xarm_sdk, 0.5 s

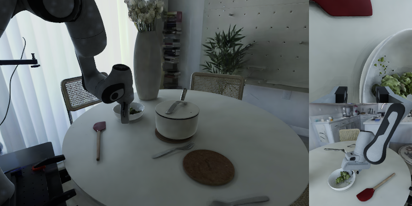R 554 203 58, 16 28 -94, 47 82 33, 34. Camera 189 -600 484, 51 77 -38, 83 -56 -1
arm.set_servo_cartesian([553.9, 202.8, 58.1, 160.8, -0.1, 149.9])
arm.set_gripper_position(369)

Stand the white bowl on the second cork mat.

arm.set_servo_cartesian([561.1, 209.7, 40.5, 160.5, -0.3, 149.8])
arm.set_gripper_position(370)
